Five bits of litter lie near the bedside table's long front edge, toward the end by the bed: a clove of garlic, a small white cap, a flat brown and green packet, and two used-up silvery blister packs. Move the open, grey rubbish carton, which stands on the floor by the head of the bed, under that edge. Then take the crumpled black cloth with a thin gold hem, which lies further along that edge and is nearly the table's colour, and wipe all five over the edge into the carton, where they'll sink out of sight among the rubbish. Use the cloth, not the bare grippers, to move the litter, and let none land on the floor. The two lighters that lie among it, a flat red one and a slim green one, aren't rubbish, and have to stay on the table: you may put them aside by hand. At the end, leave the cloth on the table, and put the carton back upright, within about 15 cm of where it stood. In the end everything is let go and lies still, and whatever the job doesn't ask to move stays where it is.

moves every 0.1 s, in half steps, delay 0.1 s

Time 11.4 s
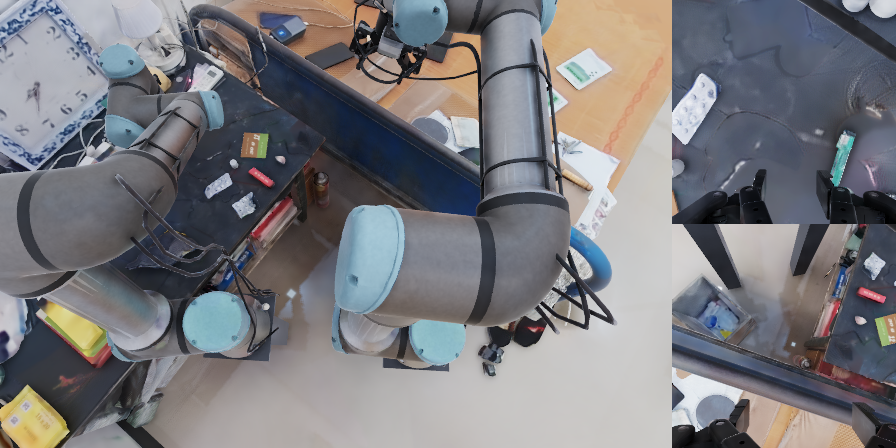C573 R526677390487599497405488530088 L401735379500600500402500519048

L665498444500388500500
L663498445500388500500
L665498444500388500500
L665498444500388500500
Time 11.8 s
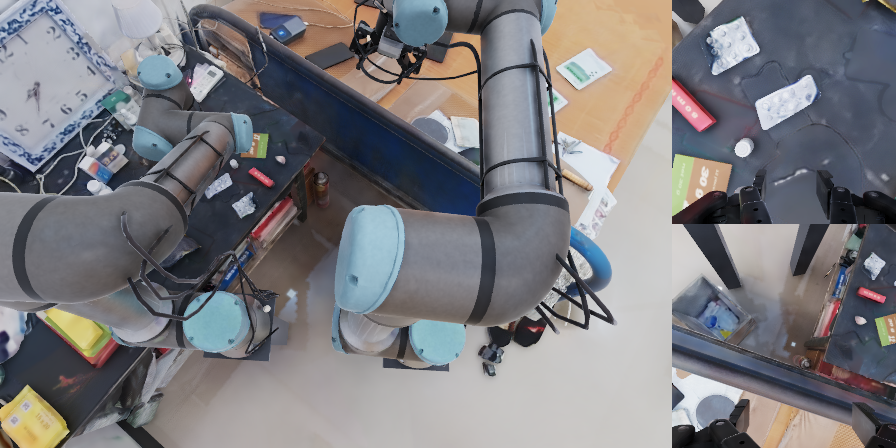C573 R526677390487599497405488530088 L421735373500600500404500473048

L662500443500392500500
L658500444500396500500
L637500452500412500500
L617500457500426500500
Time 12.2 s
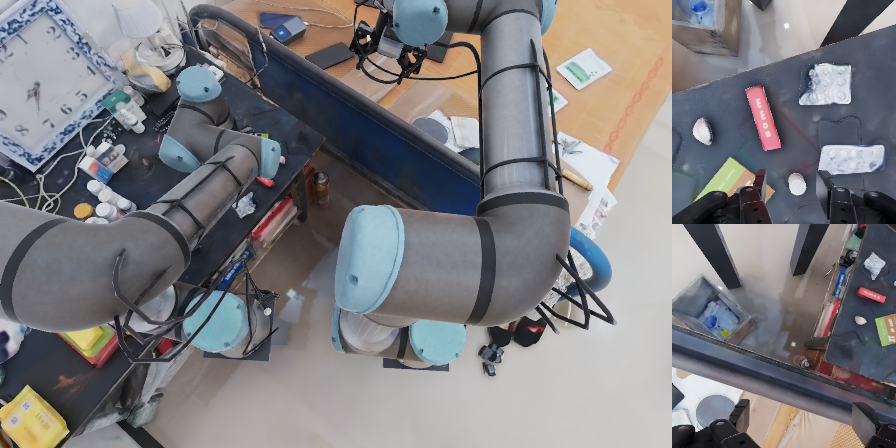C573 R526677390487599497405488530088 L438734367500600500422500438048

L580500470500450500500
L550500481500468500500
L526500489500484500500
L513502494500492500500
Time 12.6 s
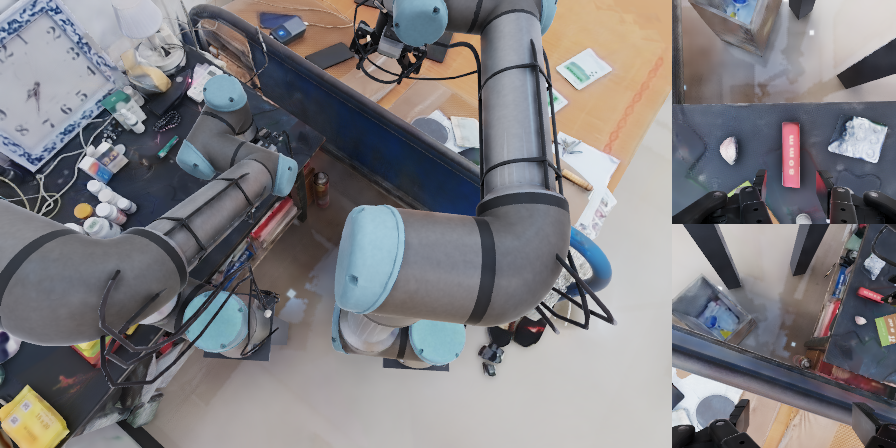C573 R526677390487599497405488530088 L450734363500600500440500420048

L507502496
L503502498
hold
hold
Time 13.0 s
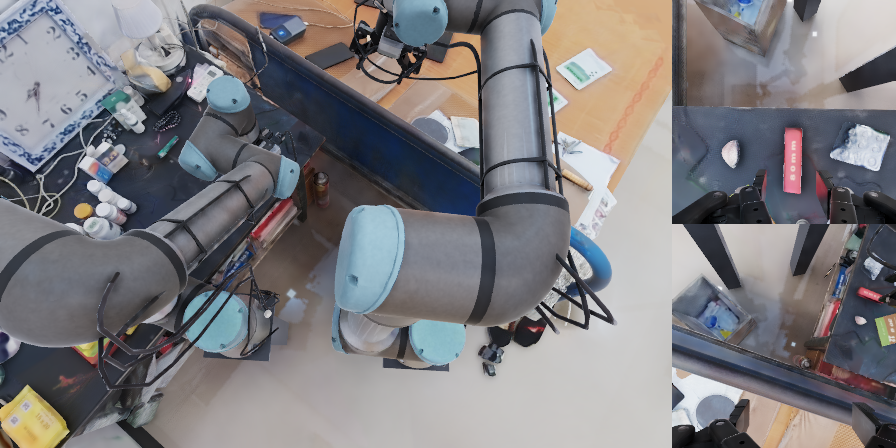C573 R526677390487599497405488530088 L451734363500600500441500419048

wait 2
L499520498
L498540497500502500500
L498566497
L497588495
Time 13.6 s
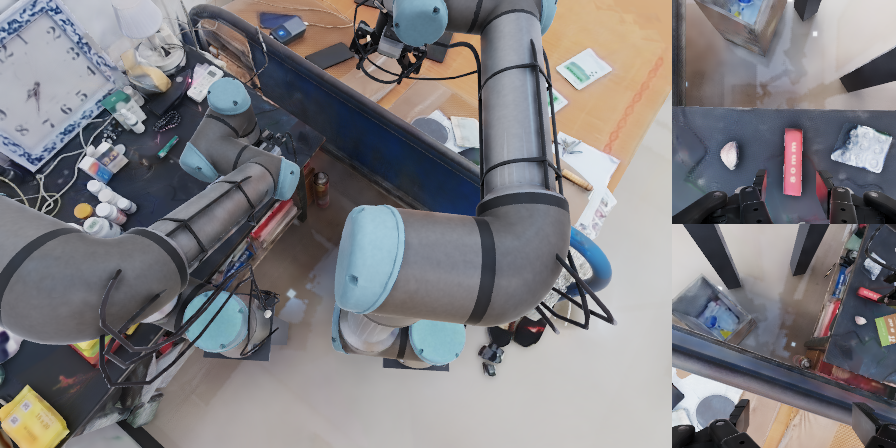C573 R526677390487599497405488530088 L451737363500600501441501419048

L498584497
L498574497
L499552498
L499532498
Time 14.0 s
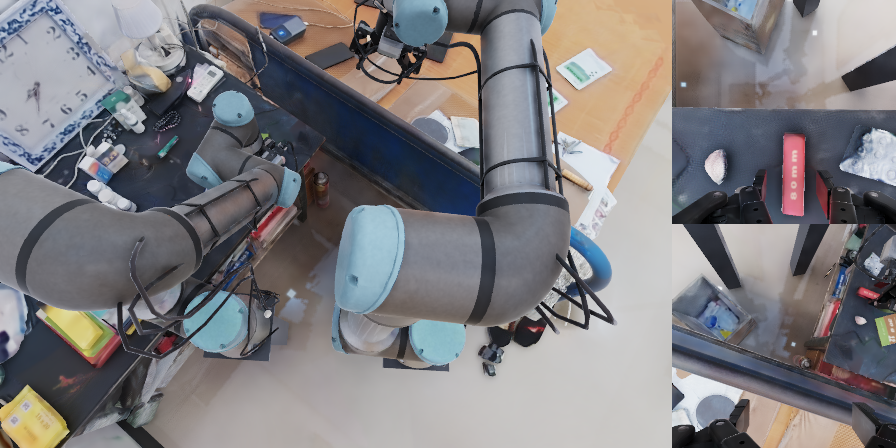C573 R526677390487599497405488530088 L450747362500600501441501419048

L499518498
L499510498
L500506500
hold
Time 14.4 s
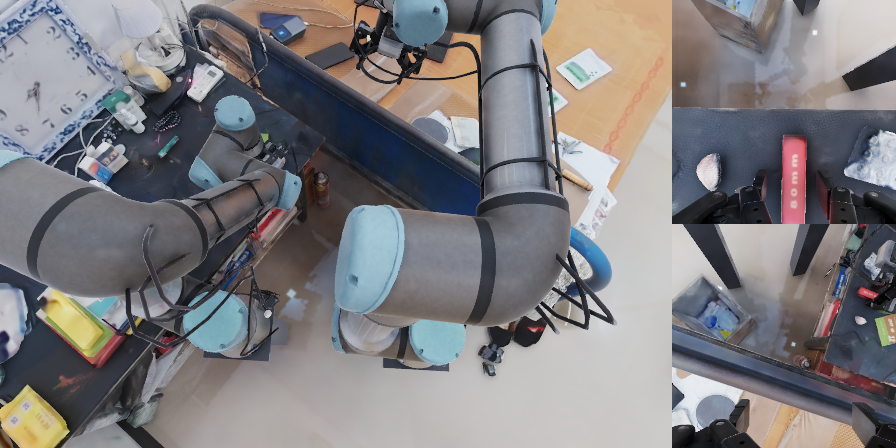C573 R526677390487599497405488530088 L450749362500600501441501419048

hold
hold
hold
hold
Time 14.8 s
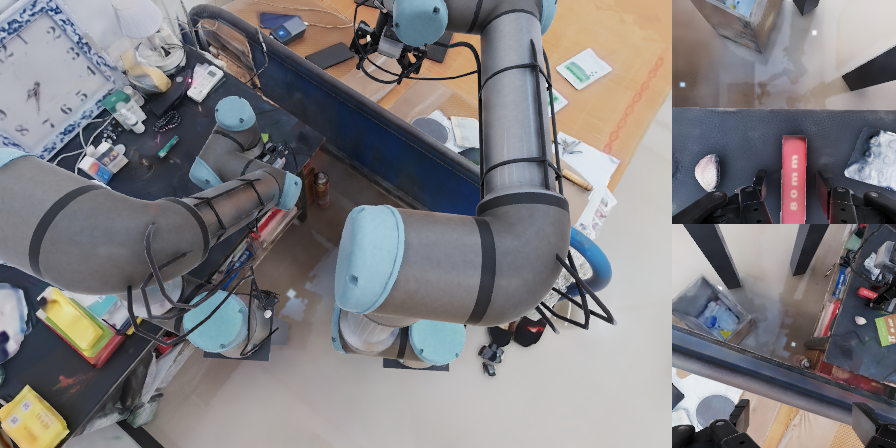C573 R526677390487599497405488530088 L450749362500600500441500419048

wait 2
L498498501500502500460
L498498501500502500460
L500498500500502500460
hold
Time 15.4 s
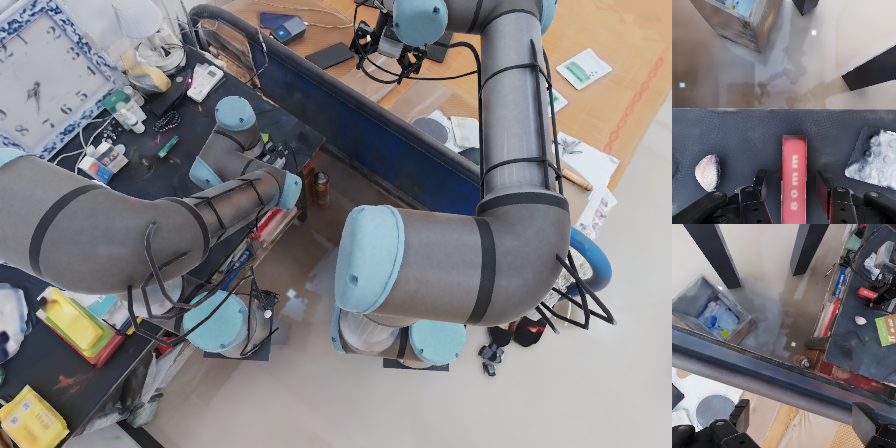C573 R526677390487599497405488530088 L450749362500600500440500420035

L500498500500500500465
L500498500500500500479
L500500500500500500480
L500500500500500500479
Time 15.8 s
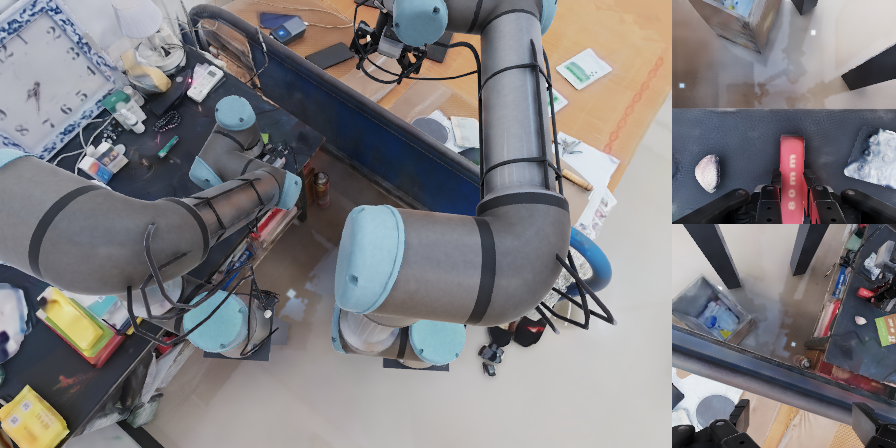C573 R526677390487599497405488530088 L450749362500600500440500420021

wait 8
L500480500
L500460500
L482432516500514500490
L463410532500530500490
L433424560500556500490
L408444580500576500490
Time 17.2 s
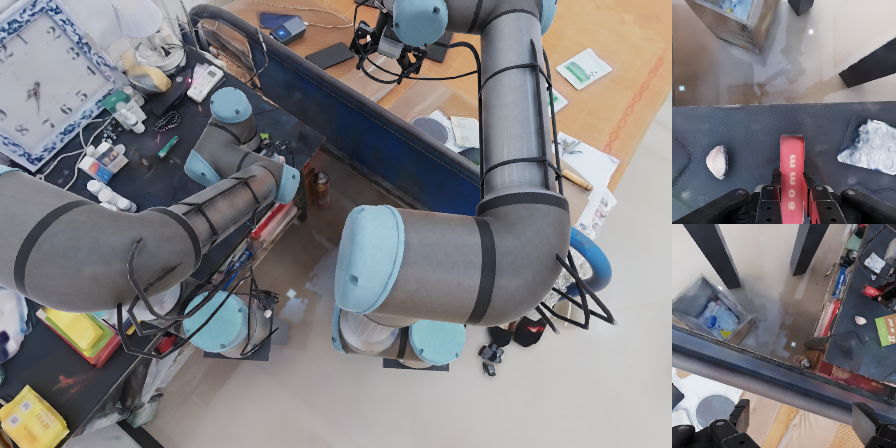C573 R526677390487599497405488530088 L449742364500600500436500423021

L391468595500592500490
L384486601498602501490
L379496605498606501490
L379500605498610501490
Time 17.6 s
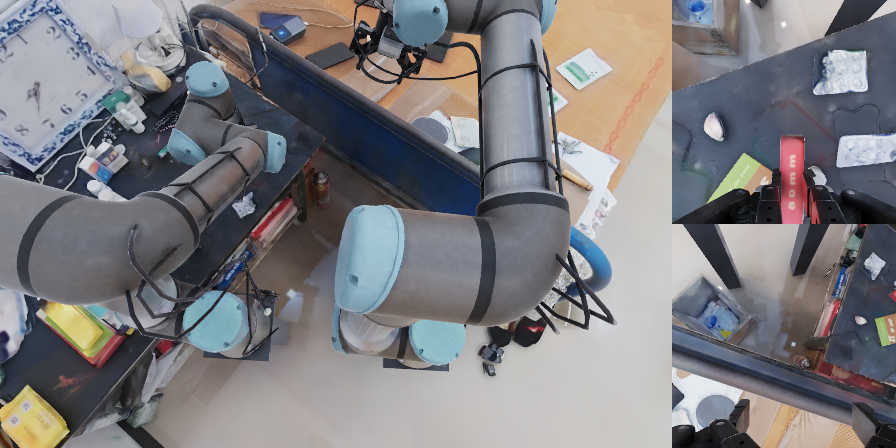C573 R526677390487599497405488530088 L435737376500600500411500455021

L377504606500610500490
L377504606500610500490
L377504606500610500490
L375504607500610500490
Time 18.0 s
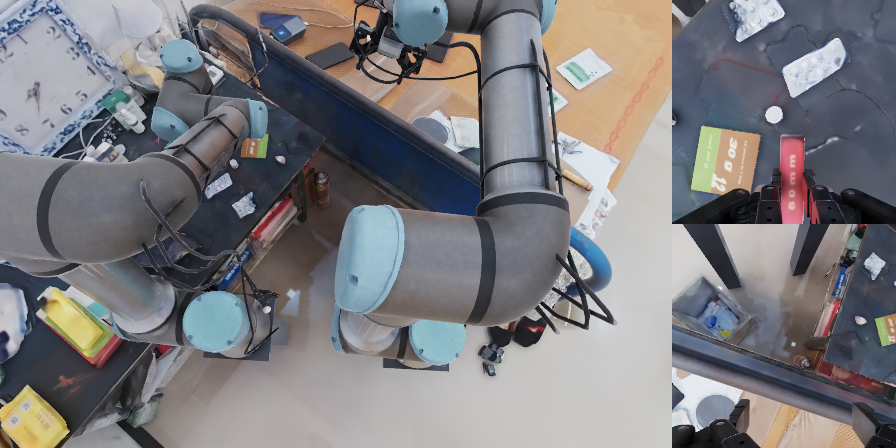C573 R526677390487599497405488530088 L420737389500600500400500500021

L374510608498610501490
L375514609498610501490
L397542589498588501490
L420566568500568500490
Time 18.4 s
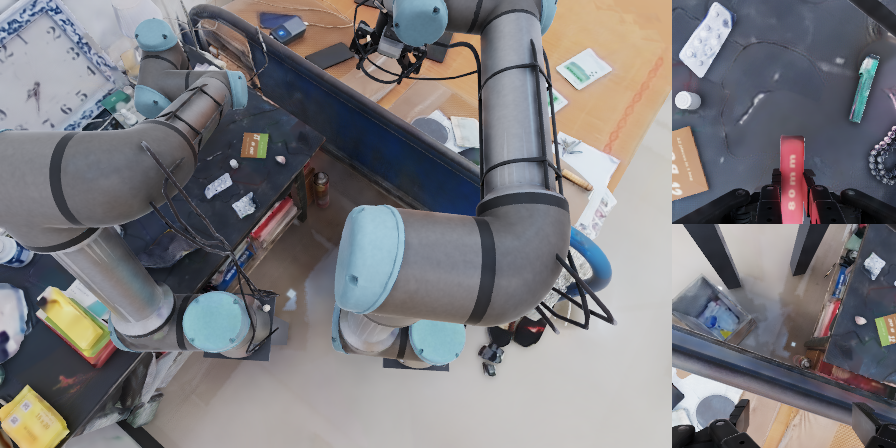C573 R526677390487599497405488530088 L406738403500600500410500544021

L449574543500542500490
L469572526500524500490
L484552512500512500490
L491534505500506500490
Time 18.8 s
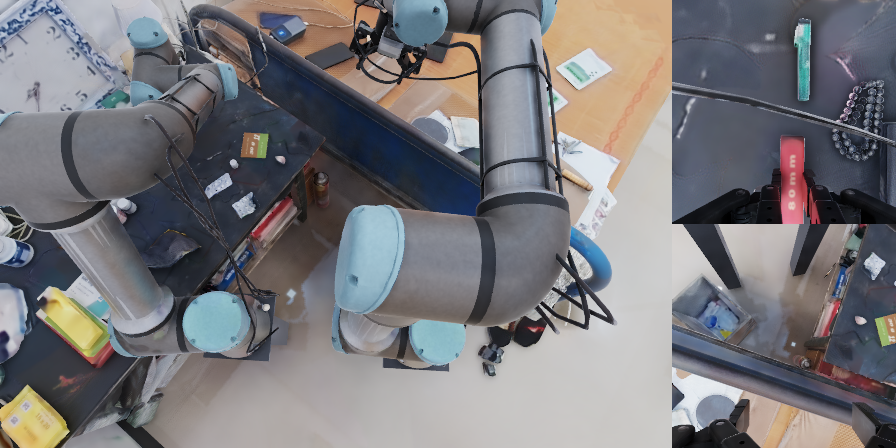C573 R526677390487599497405488530088 L400746408500600500419500559021

L497520502
L498510501
L499506498
L501504497
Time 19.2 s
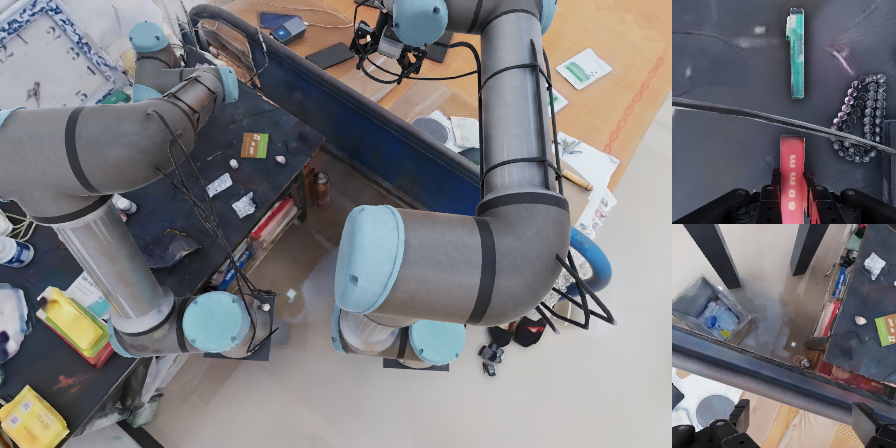C573 R526677390487599497405488530088 L399748408500600500420500560021

L501504497
hold
hold
hold
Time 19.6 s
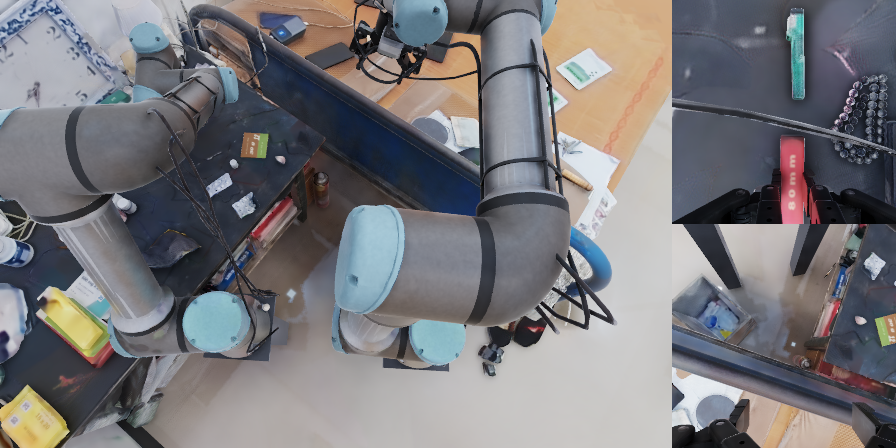C573 R526677390487599497405488530088 L399749408500600500420500560021

hold
hold
L501498502500500500540
L501498502500500500540
L500498500500500500540
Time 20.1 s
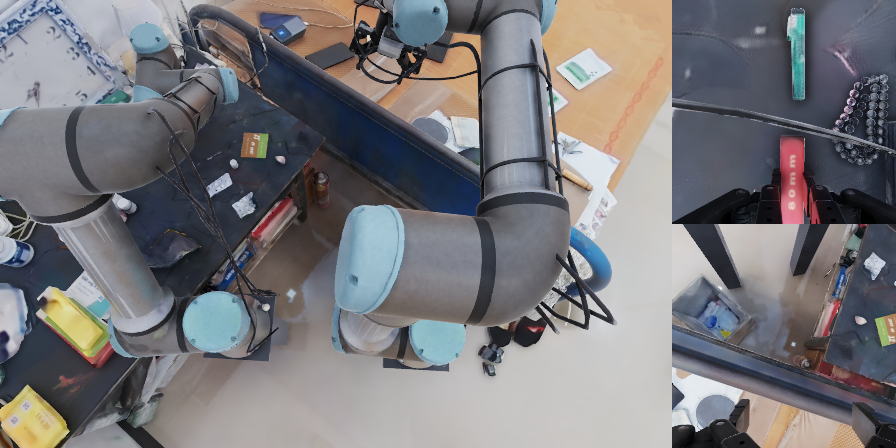C573 R526677390487599497405488530088 L399749408500600500420500560021

L500498500500500500540
L501498502500500500533
L499498503500500500519
L499498503500500500505
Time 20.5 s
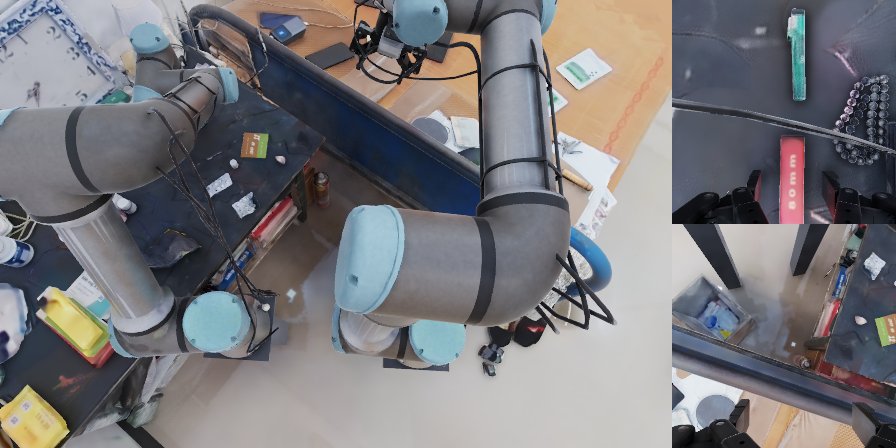C573 R526677390487599497405488530088 L399749408500600500420500560059

hold
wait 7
L499482498
L499462498
L515424491
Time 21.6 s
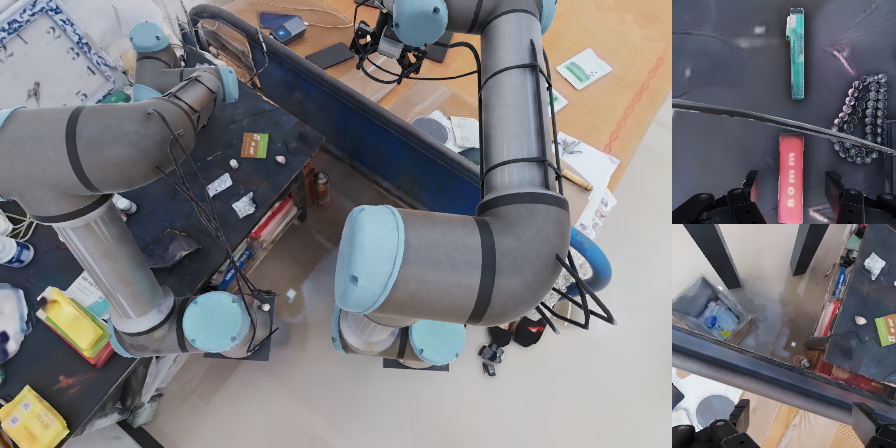C573 R526677390487599497405488530088 L399748408500600499420500560062

L530388484
L577396460502502499500
L619414437
L656444414502504499500
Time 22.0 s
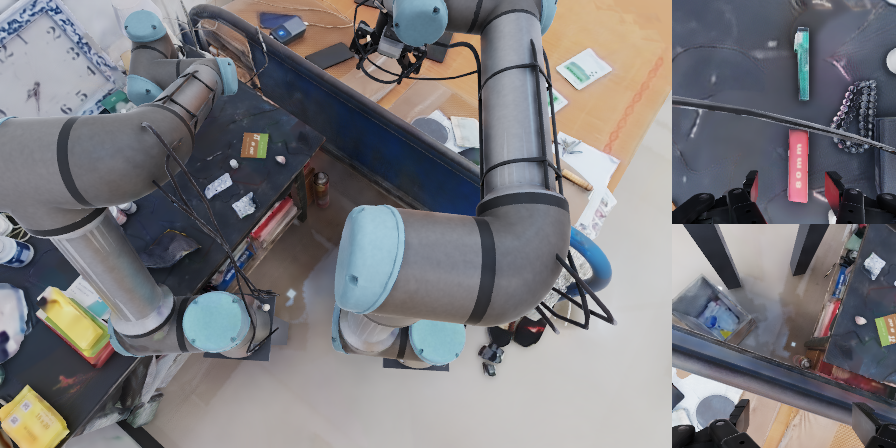C573 R526677390487599497405488530088 L405737405500600500420500560062

L678468400501506497500
L690484393501506497500
L695494390503506498500
L699498388503506498500
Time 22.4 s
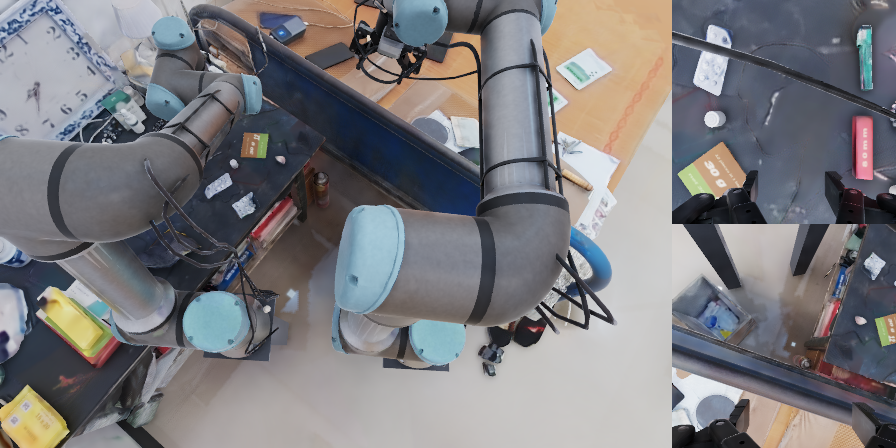C573 R526677390487599497405488530088 L426733393501600500422501562062

L699500388503506498500
L699500388503506498500
L699500388503506498500
L700500387502506496500
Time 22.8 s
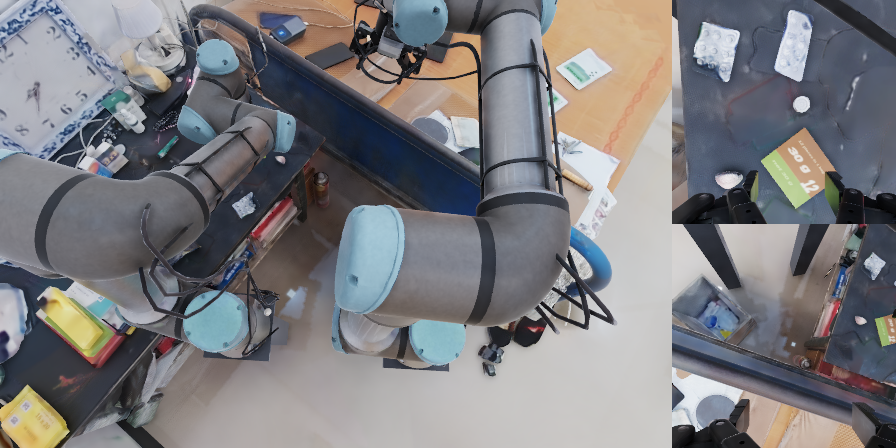C573 R526677390487599497405488530088 L451733380501600501423500564062

L700500387502506496500
L700506387502506496500
L699510388501508497500
L697532396503508498500
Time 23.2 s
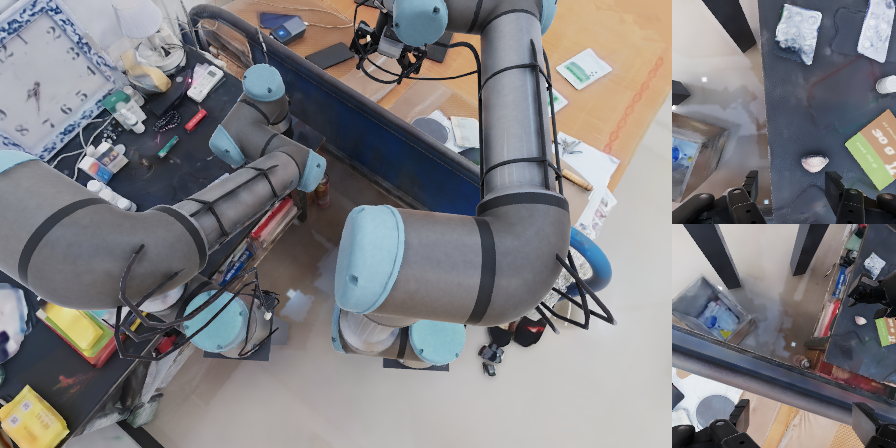C573 R526677390487599497405488530088 L472734368503600502425501566062

L694552403503510498500
L681588420505512497500
L669620435504512495500
L643654457504514495500
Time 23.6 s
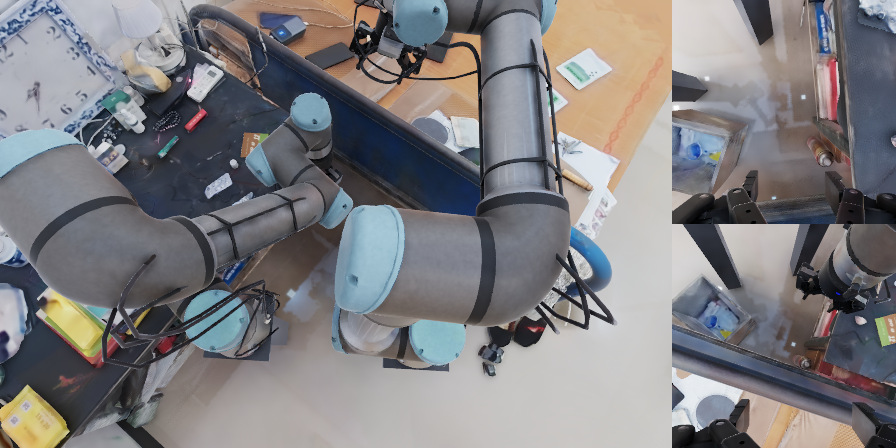C573 R526677390487599497405488530088 L498741356504600503428501569062

L623678474504514495500
L601696492504514495500
L585706504504516495500
L573712512504516495500
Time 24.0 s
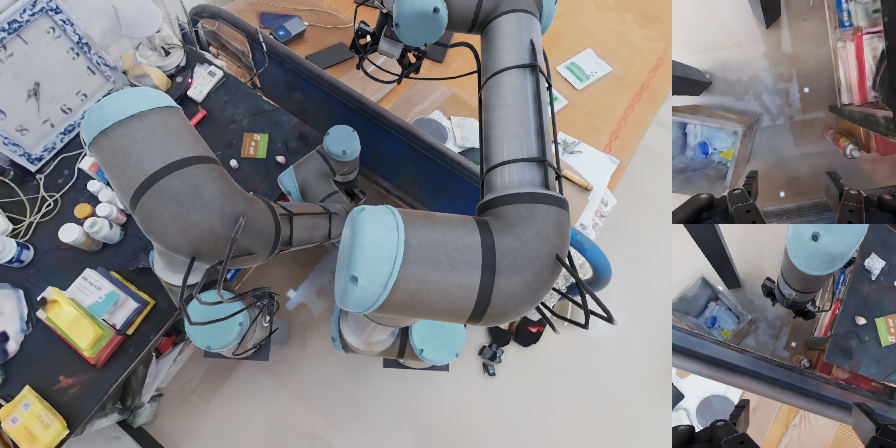C573 R526677390487599497405488530088 L512763354506600504432501573062

L570714518504516495500
L573714516504516495500
L577712511504516495500
L589706504504514495500
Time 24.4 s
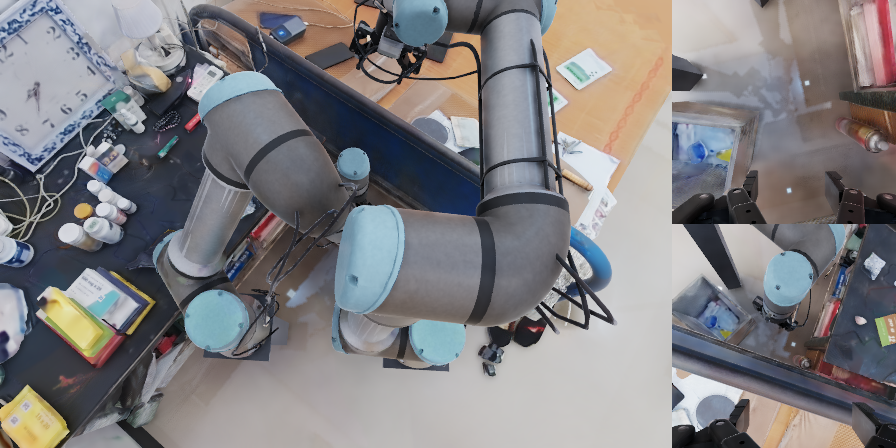C573 R526677390487599497405488530088 L521789356508599506437501578062

L597702497504514495500
L610692489504512495500
L619684484504512495500
L630672475504512495500
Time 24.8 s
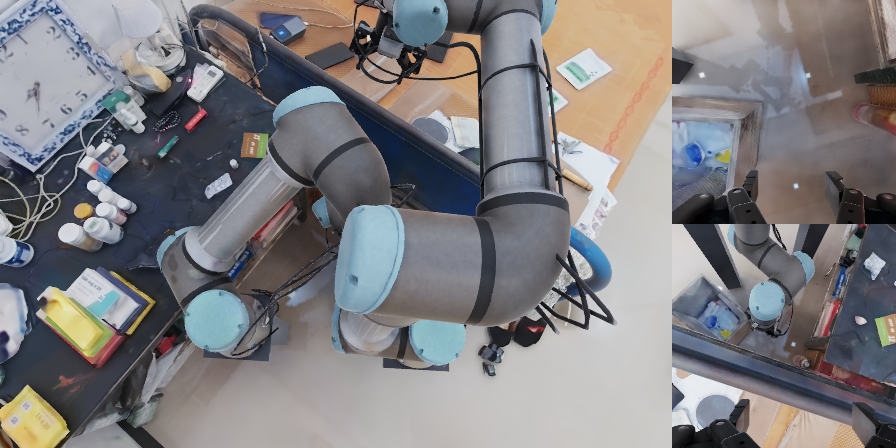C573 R526677390487599497405488530088 L532810356510599506441501581062

L637664468504510495500
L639646462503510498500
L637630459503508498500
L614604463502506499500
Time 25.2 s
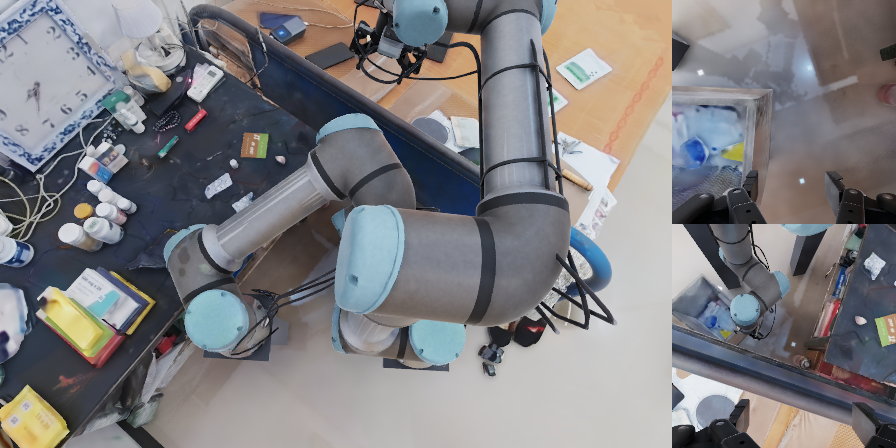C573 R526677390487599497405488530088 L550831352512599508445500584062

L592580470
L562552479
L537532487
L521516492
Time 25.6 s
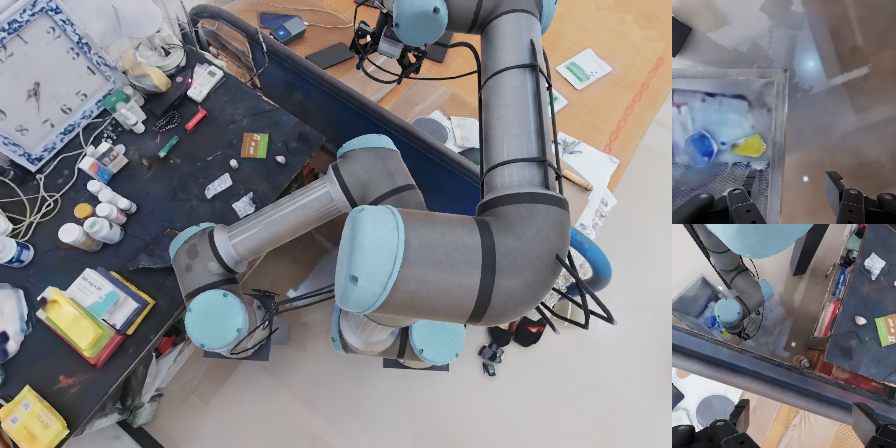C573 R526677390487599497405488530088 L560841349513599508447500585062

L510508496
L506504499
hold
hold
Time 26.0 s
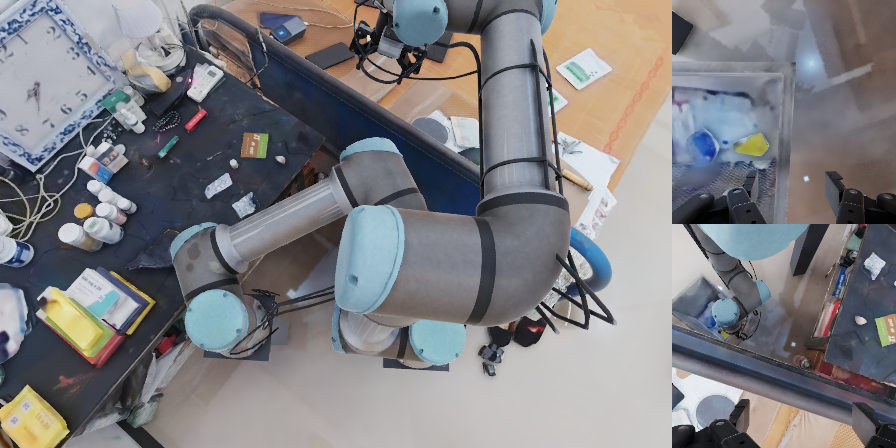C573 R526677390487599497405488530088 L561842348513599508447500585062

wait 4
L498518501
L498536501
L498560501
L500578500
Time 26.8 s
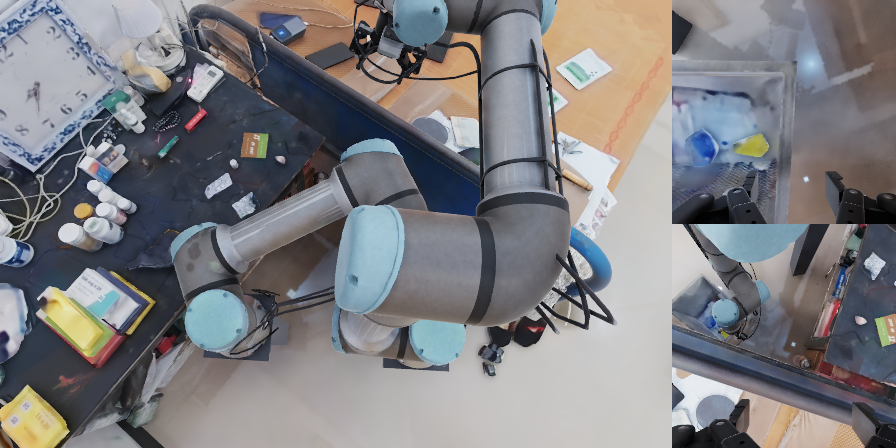C573 R526677390487599497405488530088 L561844348513599508447500585062

L500580500
L500576500
L500556500
L500536500
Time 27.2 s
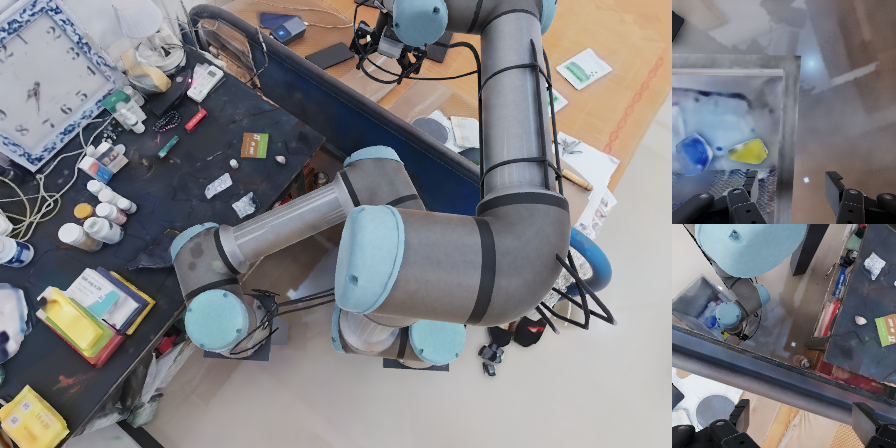C573 R526677390487599497405488530088 L561854348513599508447500585062

L500520500
L501510502
hold
hold
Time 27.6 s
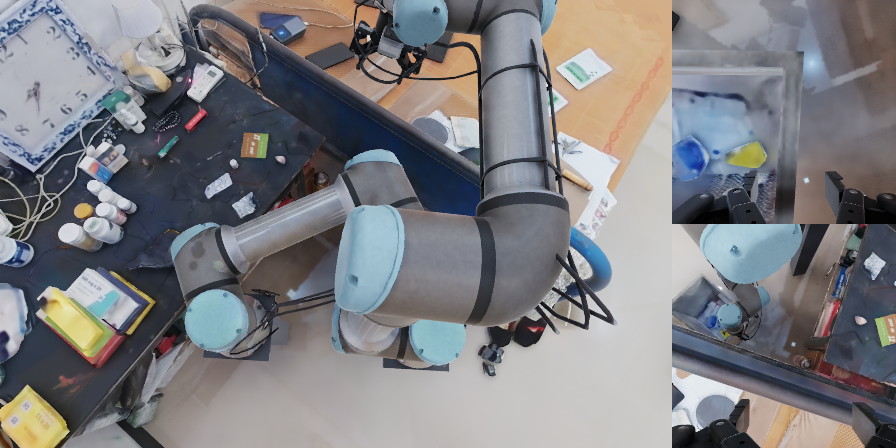C573 R526677390487599497405488530088 L561857348513599508447500585062

hold
L500496500
L500496500
L500496500
L500496500
L501496502
L501496502
hold
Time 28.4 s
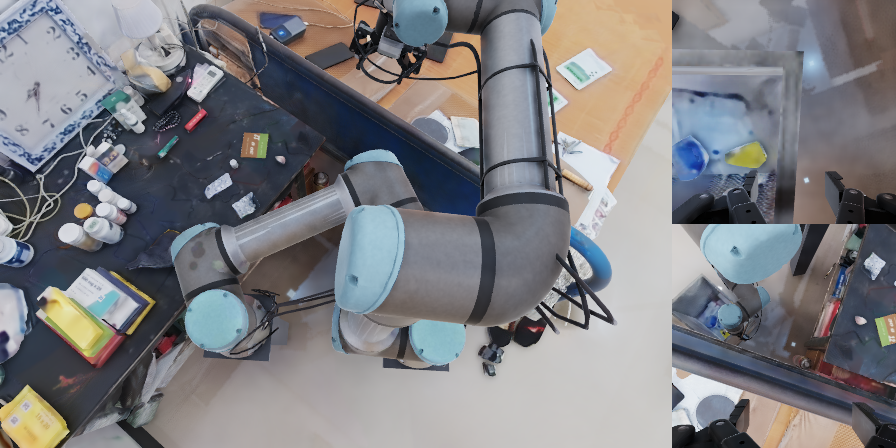C573 R526677390487599497405488530088 L561856348513599508447500585062

hold
hold
hold
hold
L499502498500500500460
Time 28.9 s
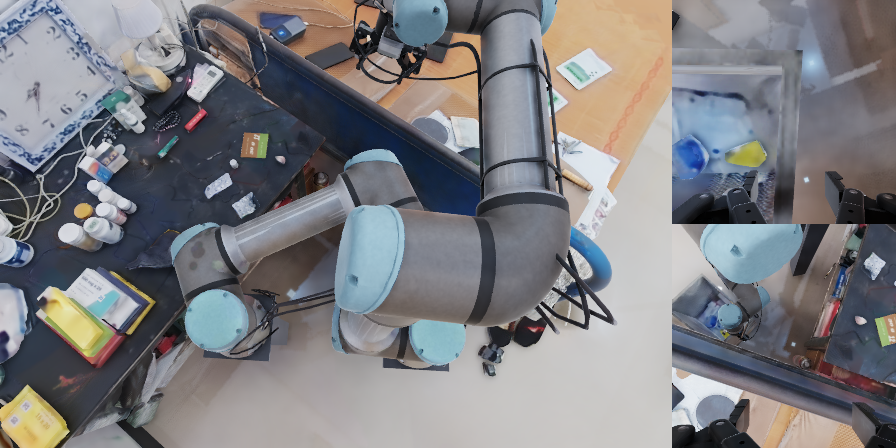C573 R526677390487599497405488530088 L561856348513599508447500585062

L499502498500500500460
L499502498500500500460
hold
L499502498500500500460
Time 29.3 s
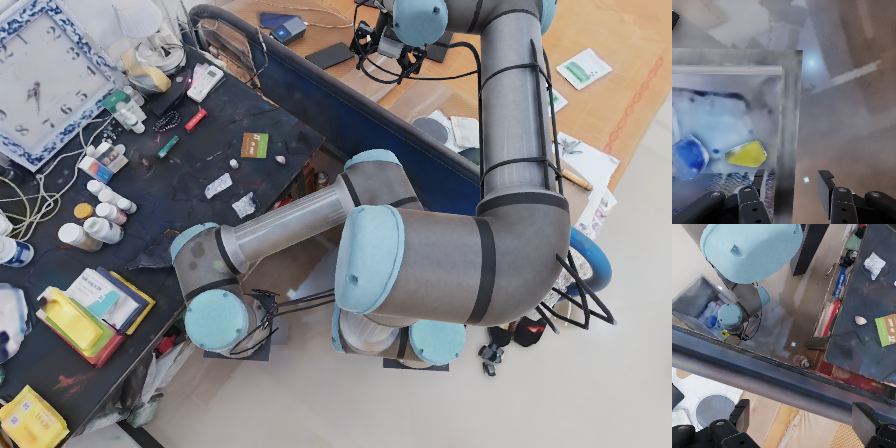C573 R526677390487599497405488530088 L562856348513599508447500585036

L499502498500500500464
L499502498500500500478
L498502501500500500478
L498500501500500500486
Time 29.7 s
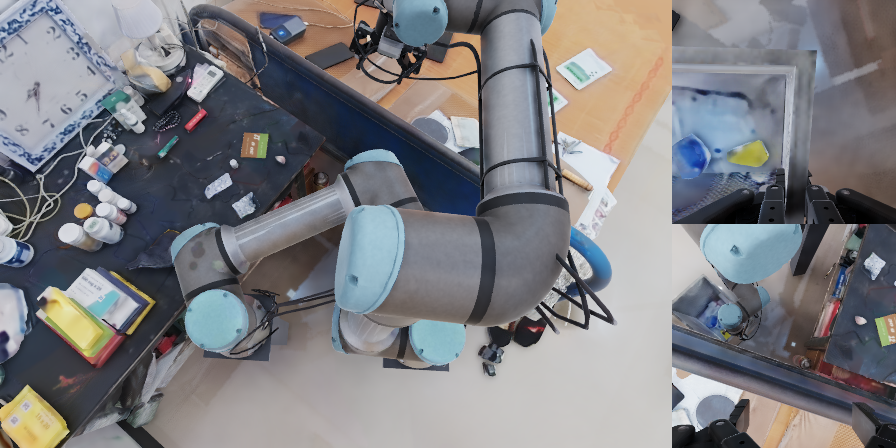C573 R526677390487599497405488530088 L562856348513599508447500585015

L498500501500500500485
L498500501500500500485
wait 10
L500482500
L500464500
L500448500
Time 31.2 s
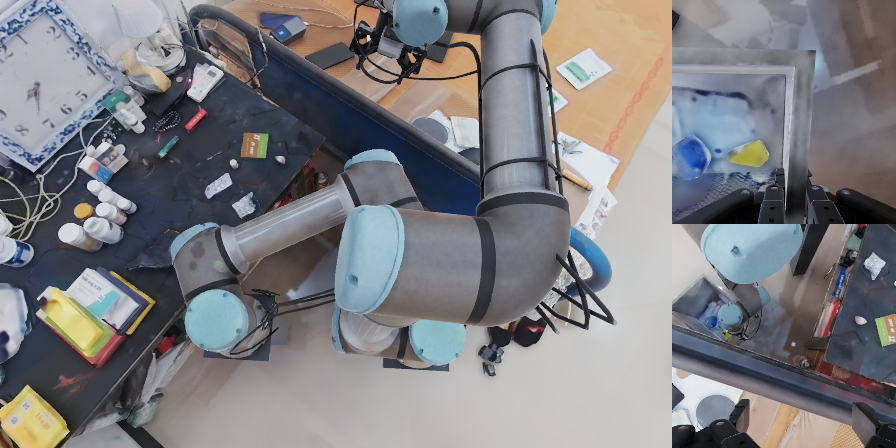C573 R526677390487599497405488530088 L561856348513599508447500585015

L507436500
L508446502
L508460502
L508474502
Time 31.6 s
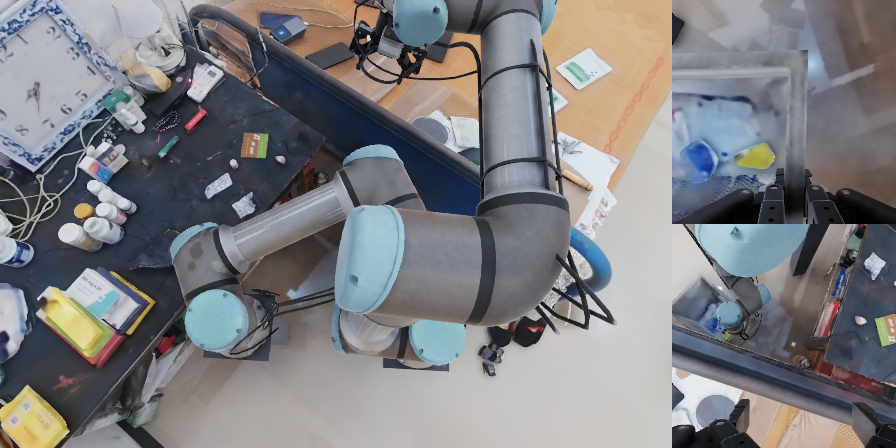C573 R526677390487599497405488530088 L560850348512599508447500585015

L508484502
L510490501
L508492502
L507496500
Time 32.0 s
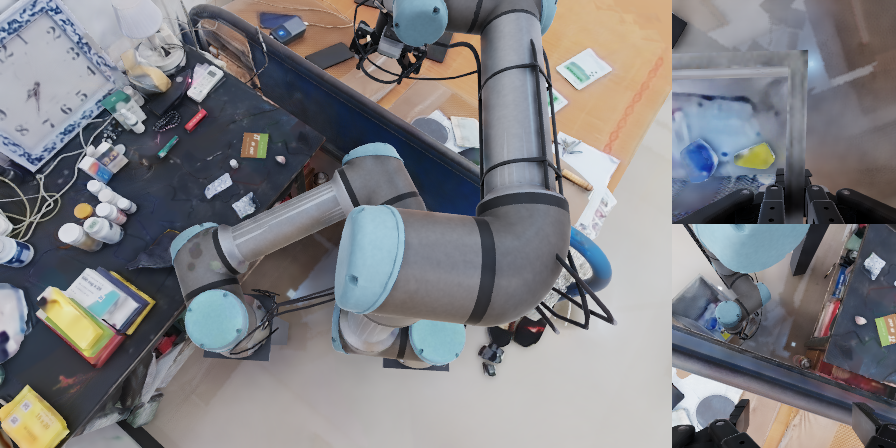C573 R526677390487599497405488530088 L561848348513599508447500585015

L504498500
hold
hold
hold
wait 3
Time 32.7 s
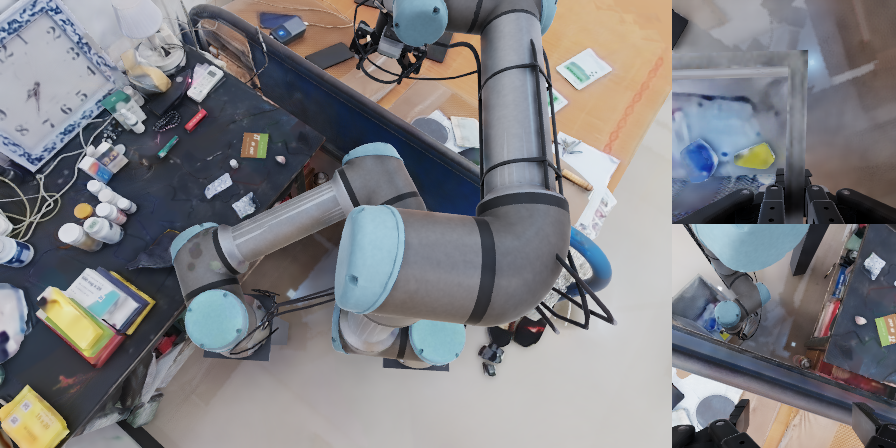C573 R526677390487599497405488530088 L562847348513599508447501585015

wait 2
L480496510501496502490
L463492520501492502490
L426488540501490502490
L398482560500488500490
L380482569502500499490
L366486572500512500490
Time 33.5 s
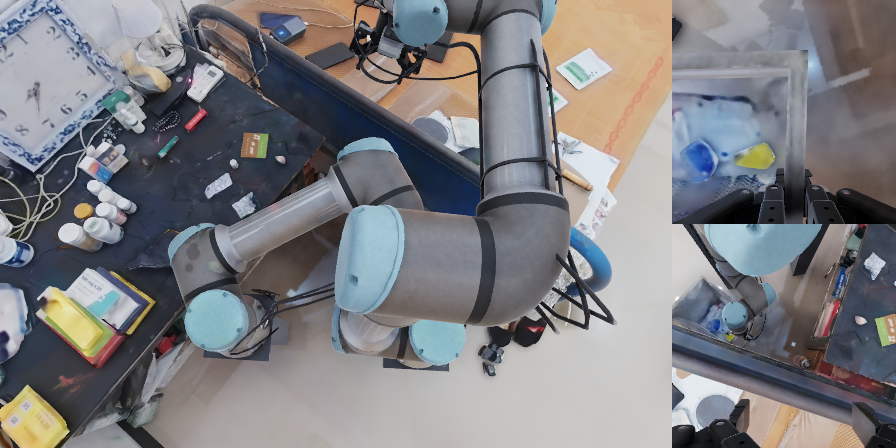C573 R526677390487599497405488530088 L552846353512599509443500582015

L371490565500526500490
L376492557500538500490
L389494549500548500490
L401496542499554498490
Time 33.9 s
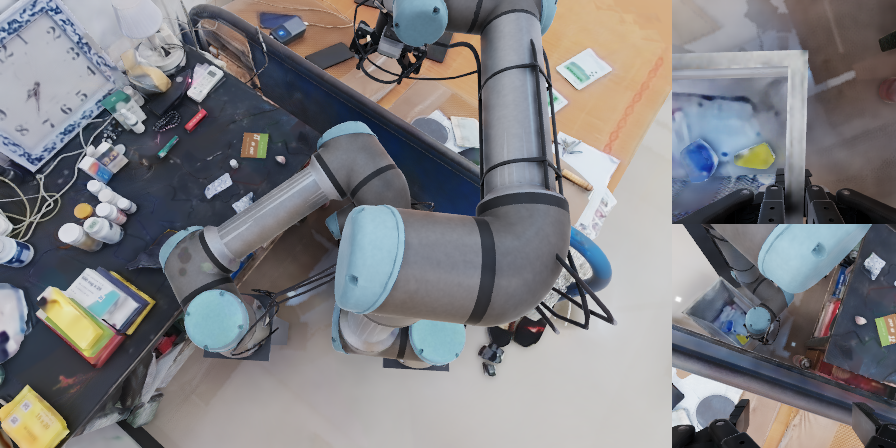C573 R526677390487599497405488530088 L537846361513599507453500588015

L413496534501560497490
L424496530501562497490
L433496525502564499490
L437496520500566500490
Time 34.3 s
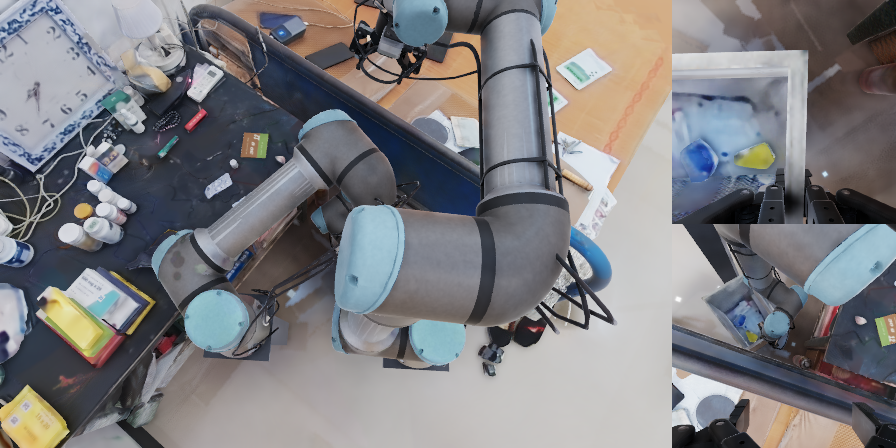C573 R526677390487599497405488530088 L527846365515599503477500597015

L442496517500568500490
L445496513500570500490
L449496508500570500490
L450498507500570500490
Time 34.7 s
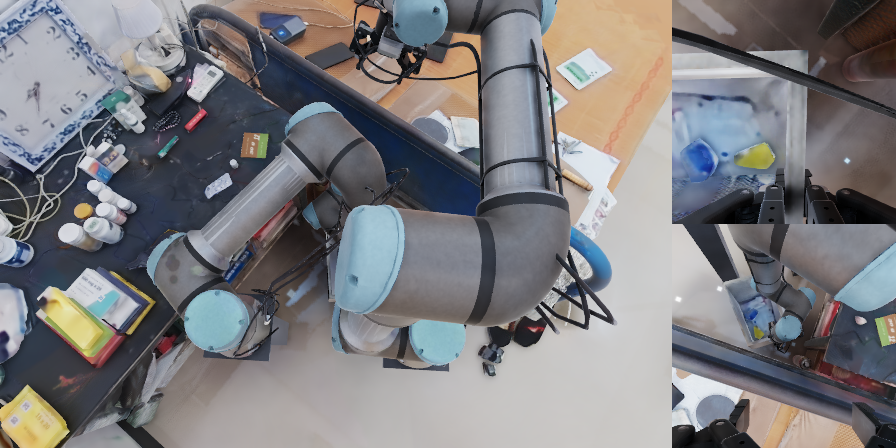C573 R526677390487599497405488530088 L520846367515599499505500600015

L451498504500570500490
L453498503500572500490
L453498503500572500490
L450496502500572500490
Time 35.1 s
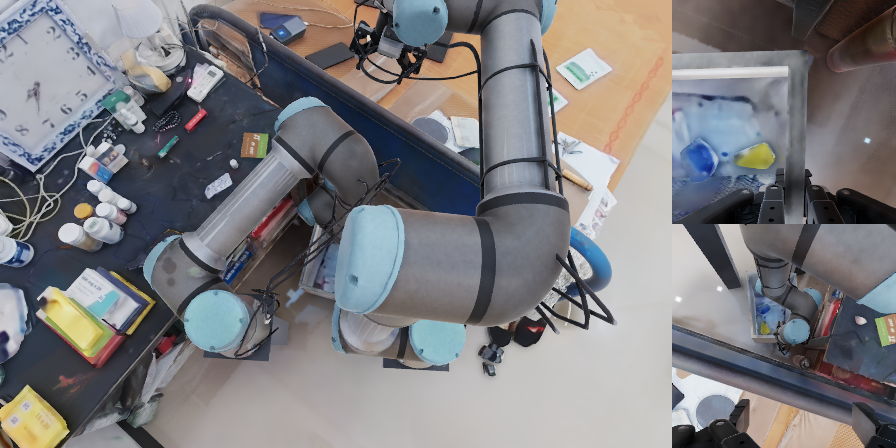C573 R526677390487599497405488530088 L514846367515599495534500594015

L449498505500572500490
L448498506500570500490
L452508506500562500490
L459518506500552500490
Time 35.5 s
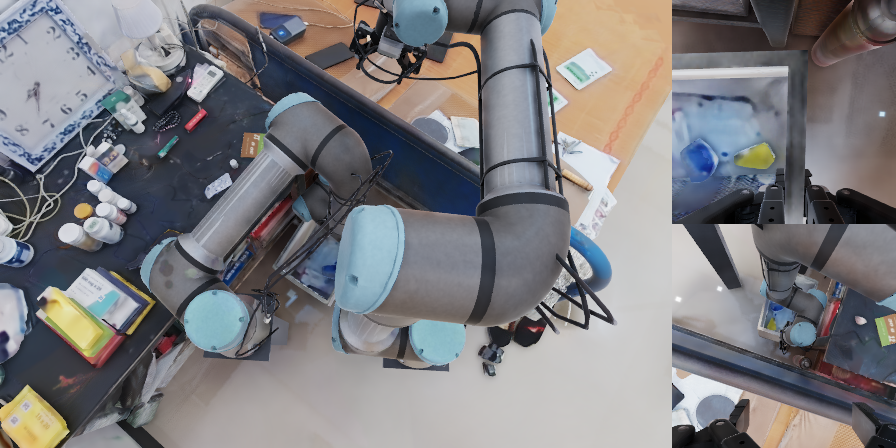C573 R526677390487599497405488530088 L508846367512599491561500580015

L471532506500536500490
L482544504498522501490
L493548504498512501490
L506544506498506501490
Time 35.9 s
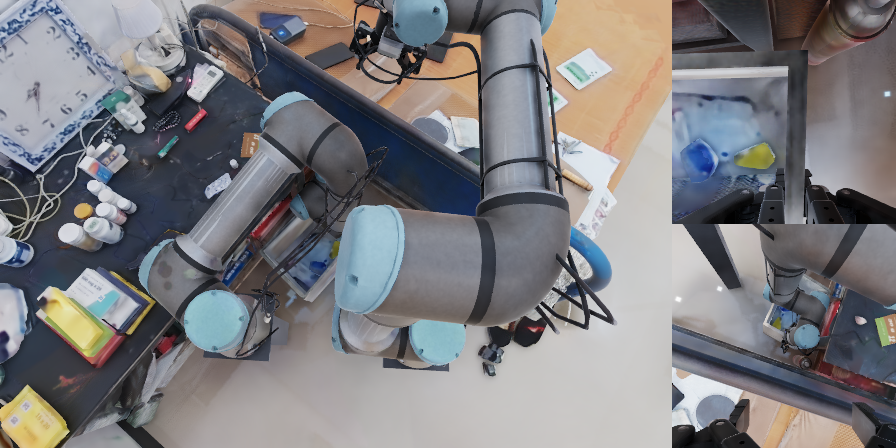C573 R526677390487599497405488530088 L505849368511599489571500570015

L508532505
L507522503
L503512501
L499508498
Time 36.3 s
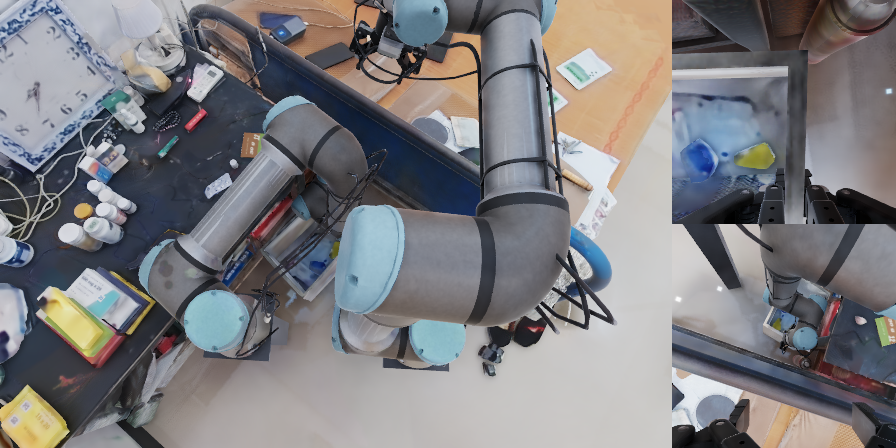C573 R526677390487599497405488530088 L506853369511599489572500569015

L499504498
L498502497
L498502497
hold
hold
